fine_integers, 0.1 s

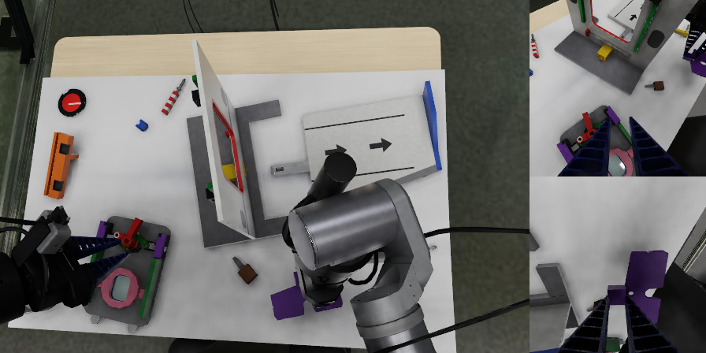R 158 -161 74, -18 18 -97, -96 -24 13, 21. L 192 115 152, 38 -60 -71, -73 -66 17, 25. Camera 155 -203 856, 21 13 -97, 3 -99 -13
15811,-16070,7377,-24198,19185,3935,2134,19180,11468,15231,23671,-9497,8621,2504

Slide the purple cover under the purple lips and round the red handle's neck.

16048,-14939,8711,-22365,20722,6503,0,18276,10657,15849,21201,-10395,9701,2856
